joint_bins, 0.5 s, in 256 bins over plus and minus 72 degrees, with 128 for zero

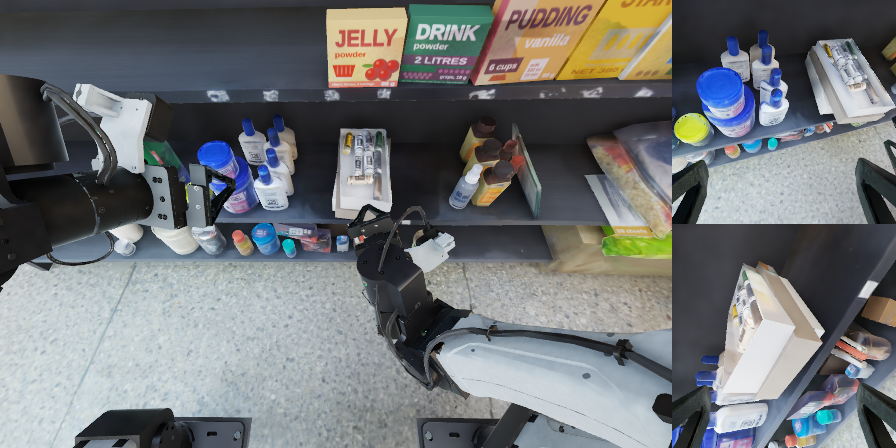R joints 43 85 19 40 37 83, 318 -77 94, 93 3 -35, -31 -42 -85, 98. L joints 2 58 55 -37 19 4, 306 183 243, 73 -31 -62, -27 -95 16, 98. Camera 55 -3 541, 53 0 -85, 0 -100 0

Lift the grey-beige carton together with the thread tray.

139 167 138 166 149 138 241 127 127 125 132 129 127 255
